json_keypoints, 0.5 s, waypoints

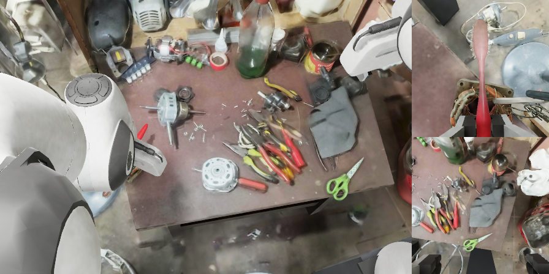R 329 -311 305, -1 -1 -100, 0 -100 1, 78. L 432 161 59, 0 0 -100, 72 69 0, 12. Camera 91 100 819, 39 -14 -91, -35 -94 0
{"right": {"points": [330.1, -310.6, 425.3, 329.3, -262.5, 304.9, 328.9, -360.5, 305.7]}, "left": {"points": [431.9, 160.6, 178.5, 443.4, 171.8, 58.5, 420.4, 149.9, 58.5]}}

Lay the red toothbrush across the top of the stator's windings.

{"left": {"points": [431.6, 160.7, 179.4, 449.3, 177.7, 59.4, 413.5, 143.6, 59.5]}}
